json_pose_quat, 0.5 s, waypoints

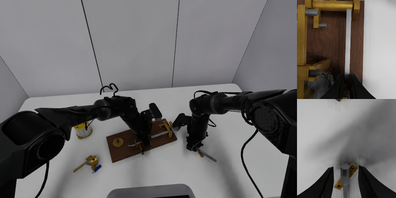R 322 -218 28, -5 -7 -100, 75 -66 1, 29. L 357 -28 55, 9 -33 -94, -96 -29 1, 7. Camera -36 -13 635, 73 -4 -69, -7 -100 -1
{"right": {"position": [0.322, -0.218, 0.028], "rotation": [0.021, 0.909, 0.414, -0.038], "gripper": 0.029}, "left": {"position": [0.357, -0.028, 0.055], "rotation": [0.109, 0.792, -0.586, 0.137], "gripper": 0.007}}

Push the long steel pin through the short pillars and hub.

{"right": {"position": [0.323, -0.216, 0.019], "rotation": [0.021, 0.908, 0.417, -0.036], "gripper": 0.030}, "left": {"gripper": 0.000}}
